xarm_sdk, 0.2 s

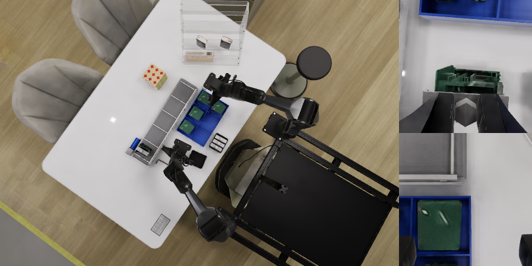R 419 -218 163, 47 1 -88, 5 -100 2, 69. L 395 110 96, 19 -30 -94, -98 -8 -17, 14. Camera 326 31 1187, 3 -4 -100, -83 -56 0
right.set_servo_cartesian([418.7, -218.1, 163.4, 178.8, -28.1, 3.5])
right.set_gripper_position(651)
left.set_servo_cartesian([395.3, 110.0, 95.8, -169.6, -17.9, -88.4])
left.set_gripper_position(128)

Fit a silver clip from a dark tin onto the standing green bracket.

right.set_servo_cartesian([418.7, -217.9, 163.5, 178.8, -28.1, 3.5])
right.set_gripper_position(659)
left.set_servo_cartesian([394.4, 112.2, 91.1, -176.2, -18.5, -86.3])
left.set_gripper_position(0)
